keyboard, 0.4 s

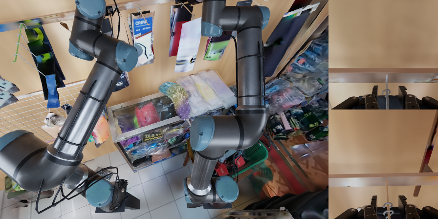R 84 359 834, -31 53 79, 93 0 36, 38. L -291 374 726, -30 53 80, 94 0 35, 38. Camera 1092, 1 84 54, 100 -1 0

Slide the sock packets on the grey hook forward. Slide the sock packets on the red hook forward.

R> f1 w1 x1 L> w1 x1
